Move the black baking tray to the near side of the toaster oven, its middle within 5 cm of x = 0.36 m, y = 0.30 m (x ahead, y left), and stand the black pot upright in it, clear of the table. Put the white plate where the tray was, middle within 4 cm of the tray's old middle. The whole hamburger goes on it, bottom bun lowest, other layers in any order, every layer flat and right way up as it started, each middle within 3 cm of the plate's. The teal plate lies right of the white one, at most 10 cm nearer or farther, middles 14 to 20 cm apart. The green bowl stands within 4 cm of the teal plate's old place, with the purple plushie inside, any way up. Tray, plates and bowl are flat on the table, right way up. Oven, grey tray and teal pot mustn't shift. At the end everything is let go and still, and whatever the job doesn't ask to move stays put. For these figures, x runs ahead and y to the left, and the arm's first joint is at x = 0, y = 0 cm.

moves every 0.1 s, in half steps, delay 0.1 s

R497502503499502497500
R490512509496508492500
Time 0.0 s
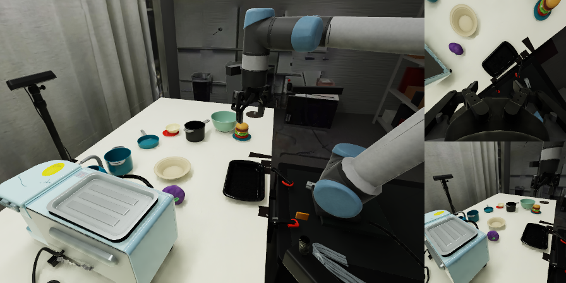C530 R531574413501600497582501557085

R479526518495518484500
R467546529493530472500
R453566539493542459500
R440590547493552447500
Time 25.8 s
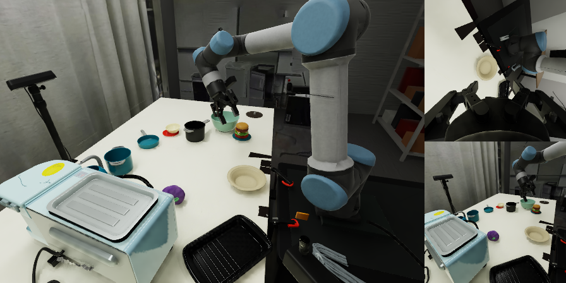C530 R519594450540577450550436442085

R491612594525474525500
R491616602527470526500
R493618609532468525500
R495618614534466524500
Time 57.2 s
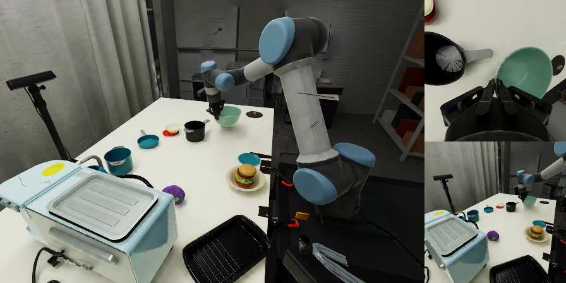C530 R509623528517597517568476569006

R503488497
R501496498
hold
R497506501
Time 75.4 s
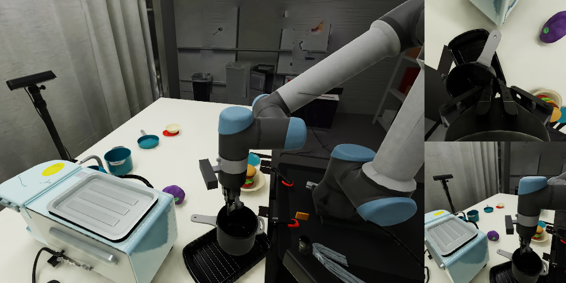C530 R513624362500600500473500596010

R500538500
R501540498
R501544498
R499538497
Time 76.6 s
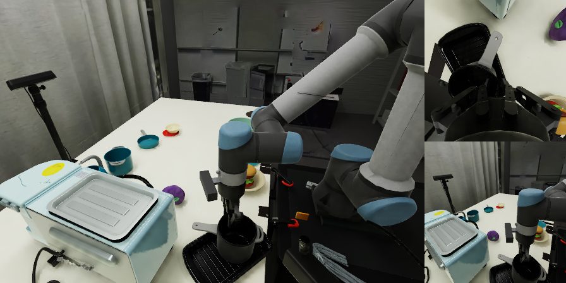C530 R513632362500600500473500596032

R500450500
R498434499
R496410501500500500540
R496390501500500500540
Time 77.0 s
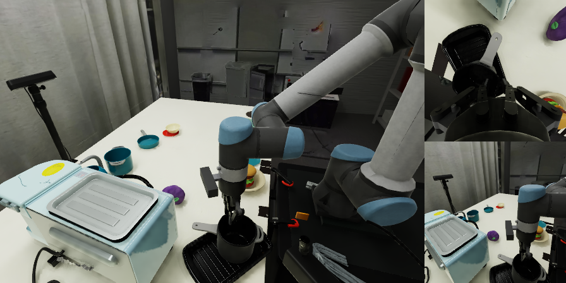C530 R514628362501600500473500596032

R496408501499500502540
R496432501499500502540
R496456501501500503540
R496476501501500503528
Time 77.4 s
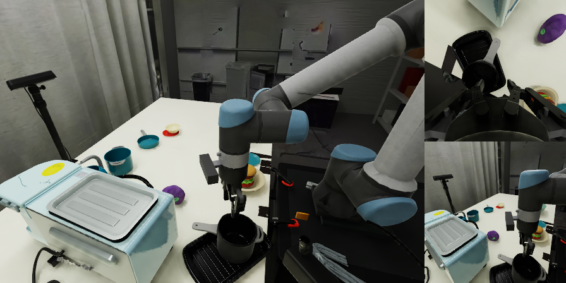C530 R514617362501600500473500596071

R496486501501500503514
R496490501499500502513
R496492501
R496496501
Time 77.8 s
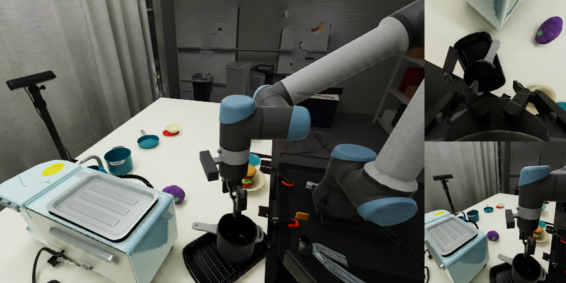C530 R514616362500600500473500596085

hold
hold
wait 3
R475506511499500502500
R414520541497504509500
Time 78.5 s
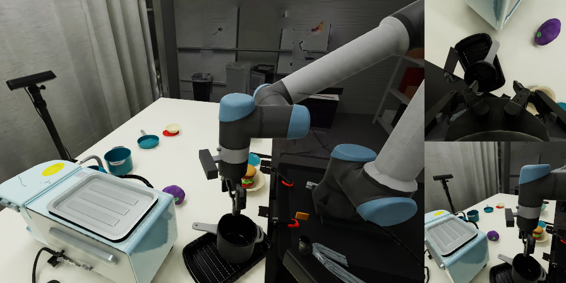C530 R513615362500600500473500596085

R335540588493508521500
R265564647489512532500
R297558632490510528500
R284572670493512533500
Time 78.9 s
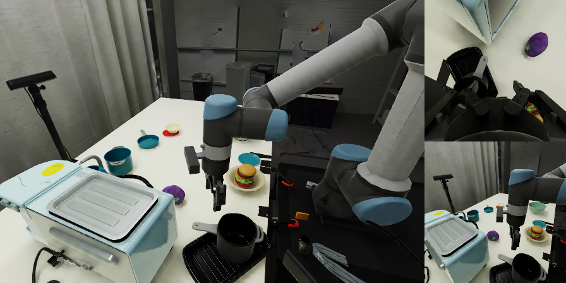C530 R493620373491599496476501597085

R346556632496508524500
R351562648497508527500
R379556632499506523500
R412542599499506516500
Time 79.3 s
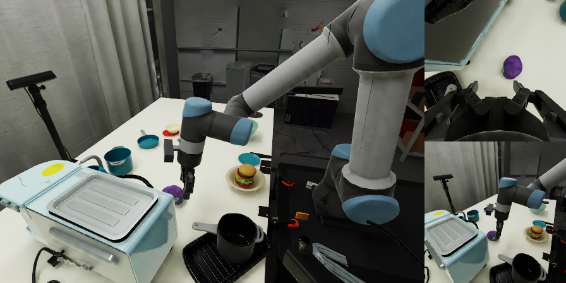C530 R473627390479598495480501598085

R444530566499504510500
R471518537
R486510516
R494506506
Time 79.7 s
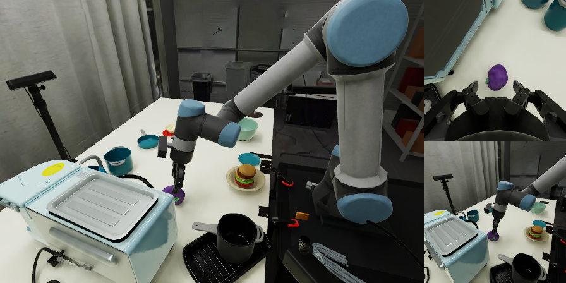C530 R466630398475597495482500598085

R497504503
hold
hold
hold
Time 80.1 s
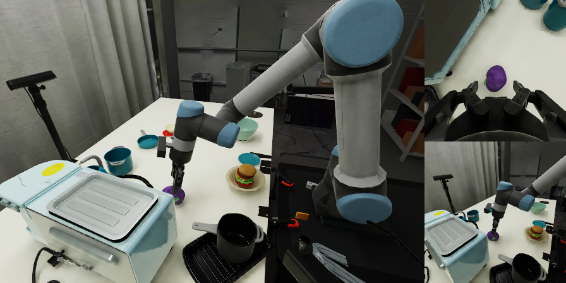C530 R466631398475597495482500598085

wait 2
R500510500500496500500
R500522500500492500500
R500528500500490500500
R498536499500492500500
R498542499500494500500
R501536498
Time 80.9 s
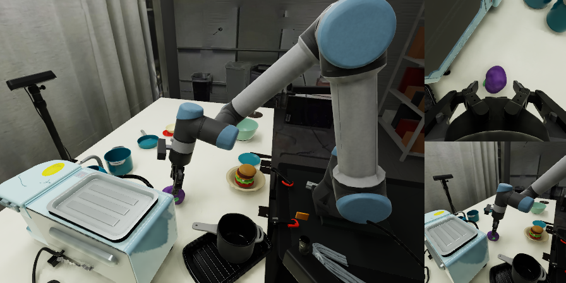C530 R465634399475597494478500598085

R499538497
R497540497
R495544496
R495546496
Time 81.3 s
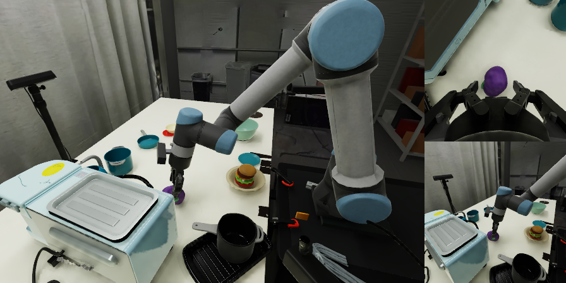C530 R464638399474596494477500597085

R496540494
R497530495
R499520496501500498460
R501514496501500498460
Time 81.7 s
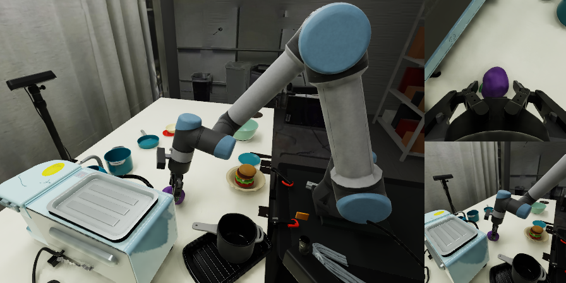C530 R463642399475597494477500597085

R501508496501500498460
R501504496
R499502496500498500460
R501502496500498500460
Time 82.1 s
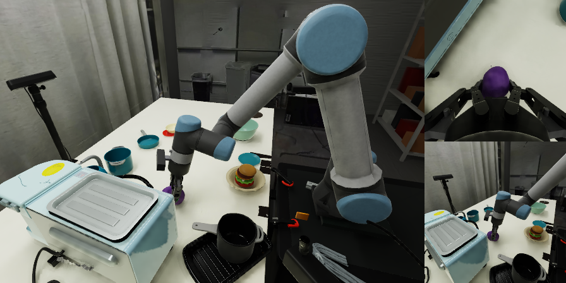C530 R463643398475597494477500597056

R501488498500500500460
R502472501500500500460
R508448509500500500460
R513424519
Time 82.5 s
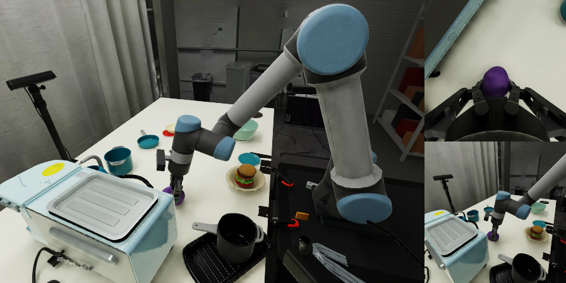C530 R464642398476597494477500597056

R520402534
R528388548
R524408542
R517432531
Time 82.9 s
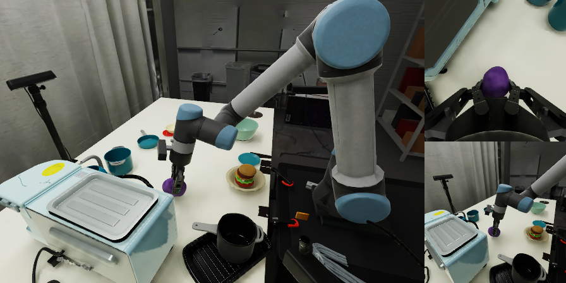C530 R466633401476597494477500597056

R510458520
R504476512
R501484509
R500490506
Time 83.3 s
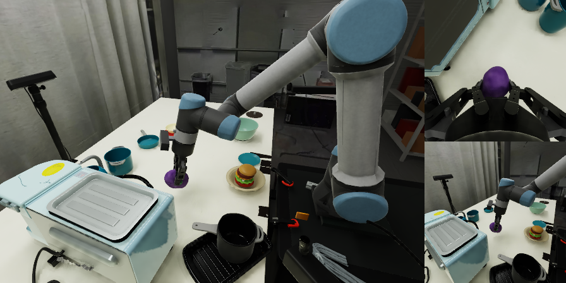C530 R467627404476597494477500597056

R501492504
R499494502
hold
hold
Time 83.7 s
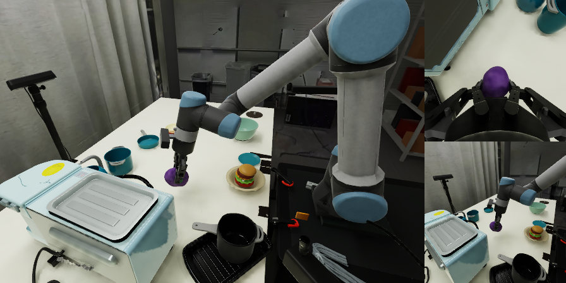C530 R467626404475597494477500597056

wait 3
R501504515503500499490
R507504555508500494490
R519504618516498489490
R539504692526496479490
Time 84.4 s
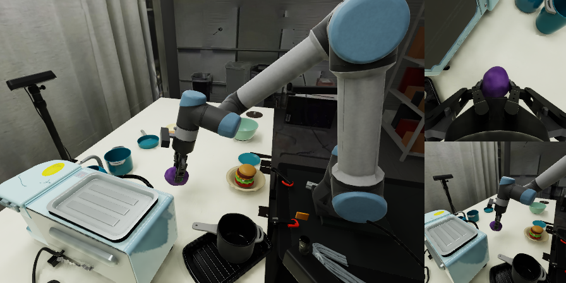C530 R468626407476597495477499597056

R567502765536494470490
R561502725528496474490
R593496763531494464490
R576496694522496474490
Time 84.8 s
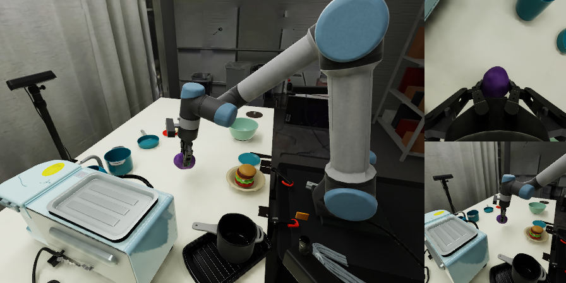C530 R473626432485599507475489596056

R613490741525494462490
R592492683518496470490
R638484730518492458490
R611488677513494467490
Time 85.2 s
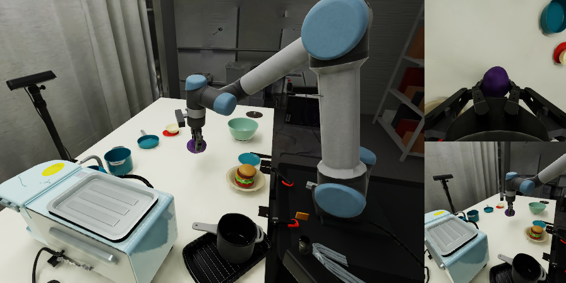C530 R485624462499598518470483594056

R657478716513492456490
R625484662508494465490
R669474694507492454490
R704464708503492446490
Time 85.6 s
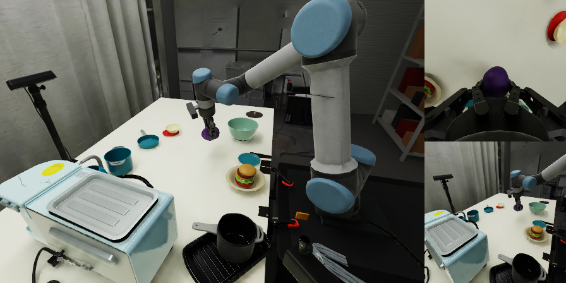C530 R500622482512597523466483592056

R671470668500494456490
R692464668497492453490
R694462652493494453490
R687462635491494457490
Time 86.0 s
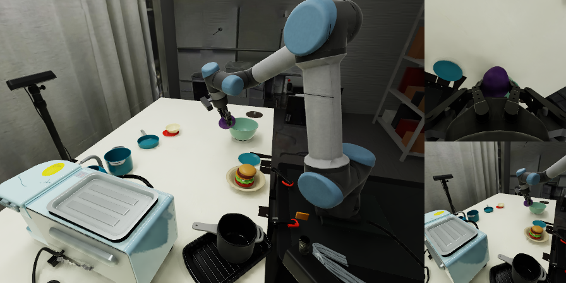C530 R524617507532592524459490591056

R655468605491494463490
R607480570494496475490
R564490541494498485490
R535496520496500492490
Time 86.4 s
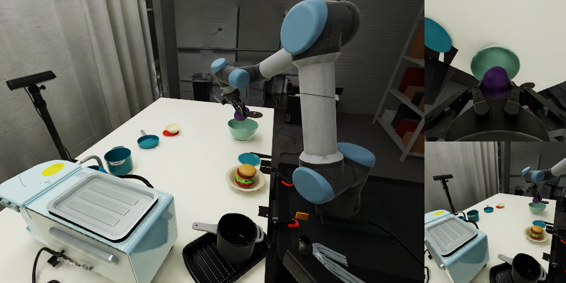C530 R541613519544587522457498590056

R518500510
R509502505
R506504502
R504504501
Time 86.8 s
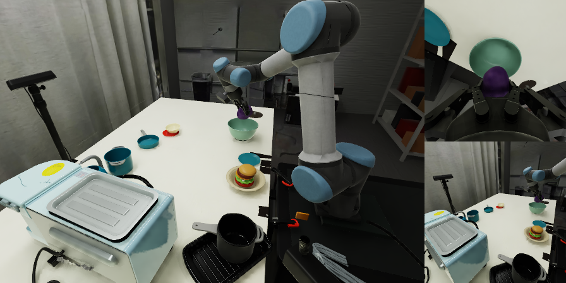C530 R543612520545587522457500590056

R502504501
hold
hold
hold
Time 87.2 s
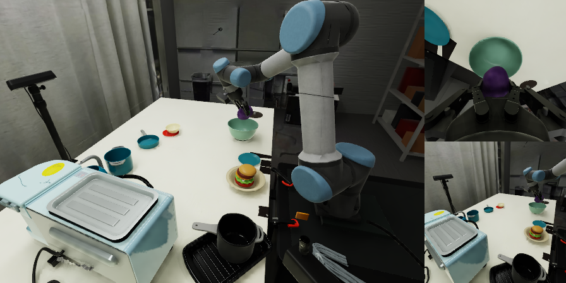C530 R544613520545587521457500590056

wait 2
R498510499
R498522499
R498524499
R501534498
R501540498
R501536496
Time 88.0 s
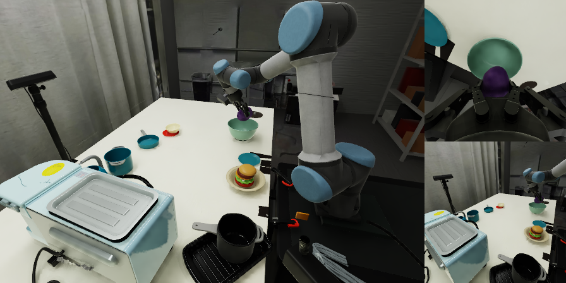C530 R543616520545587522457500590056

R501540496
R501544496
R501538496
R501540496
